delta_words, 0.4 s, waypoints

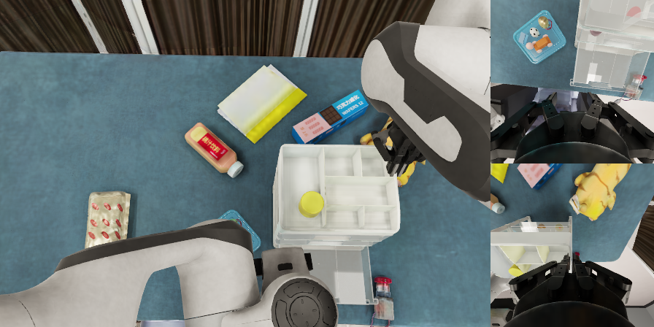R 268 610 236, -1 94 -35, 100 0 -2, 5. L 61 731 -1, 1 100 1, 99 -1 10, 65. Camera 852, -1 93 37, 100 1 0

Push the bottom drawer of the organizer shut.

R right 0 close 5 L right 49 down 66 near 15 tipaway 3 cw 7 tipleft 1
